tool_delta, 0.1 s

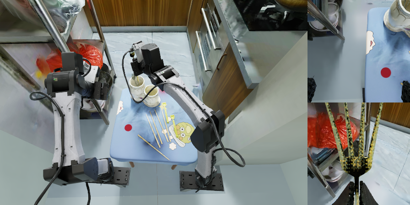R -76 549 569, -52 42 75, 82 0 57, 9. L -233 565 395, 3 87 48, 100 1 -7, 94. Camera 869, 2 85 52, 100 -2 0

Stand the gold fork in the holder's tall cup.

R536496496500512501494 L500500500
